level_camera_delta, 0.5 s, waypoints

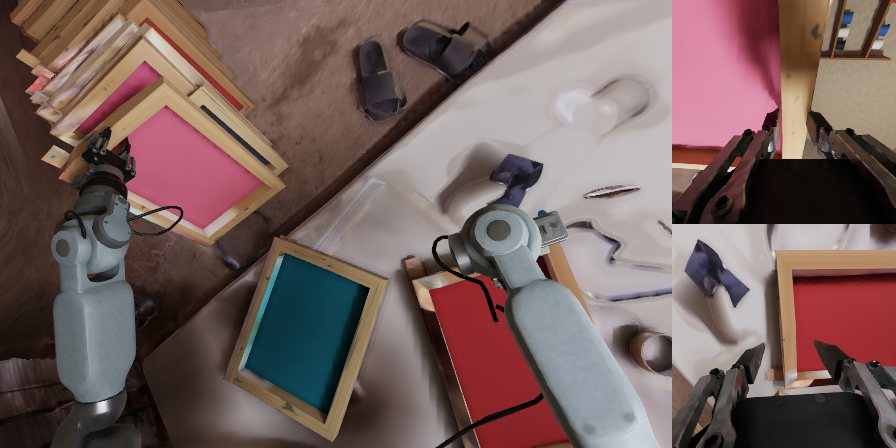R 74 790 68, 6 100 0, 29 -1 -96, 70. L -660 523 332, -35 35 87, -19 -93 30, 32. Camera 951, -31 93 19, 95 31 0

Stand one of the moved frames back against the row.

R500500500500500500501 L469555531499494499468
